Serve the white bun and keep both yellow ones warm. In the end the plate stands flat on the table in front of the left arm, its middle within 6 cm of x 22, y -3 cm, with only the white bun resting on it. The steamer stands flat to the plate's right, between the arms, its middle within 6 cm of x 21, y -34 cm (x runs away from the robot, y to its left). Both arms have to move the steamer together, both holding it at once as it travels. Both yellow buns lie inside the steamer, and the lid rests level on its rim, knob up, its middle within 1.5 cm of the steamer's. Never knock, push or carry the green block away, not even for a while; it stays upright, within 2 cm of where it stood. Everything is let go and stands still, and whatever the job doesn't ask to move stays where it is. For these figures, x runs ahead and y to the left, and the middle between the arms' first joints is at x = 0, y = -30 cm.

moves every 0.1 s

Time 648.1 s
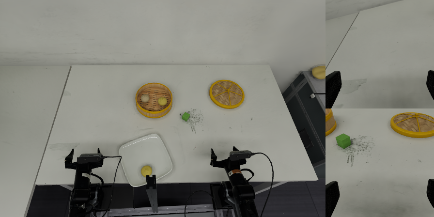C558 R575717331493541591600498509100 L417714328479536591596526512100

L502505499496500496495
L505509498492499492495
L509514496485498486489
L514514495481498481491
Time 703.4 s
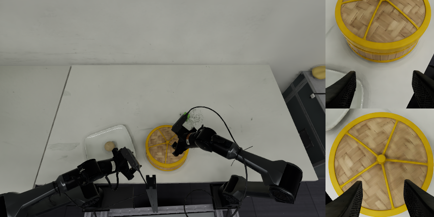C558 R519704333462587530562500578046 L475712316556573539557501418064

hold
hold
hold
hold
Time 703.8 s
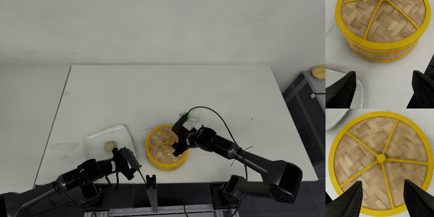C558 R519704333462587530562500578046 L475712316556573539557501418064

hold
hold
hold
hold
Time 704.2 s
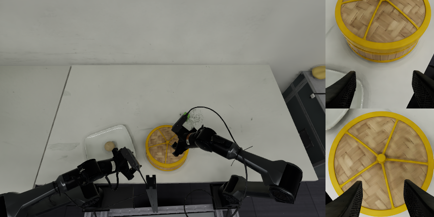C558 R519704333462587530562500578046 L475712316556573539557501418064

hold
hold
hold
hold
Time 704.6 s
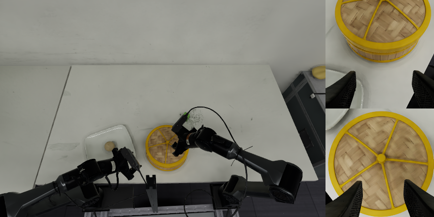C558 R519704333462587530562500578046 L475712316556573539557501418064

done
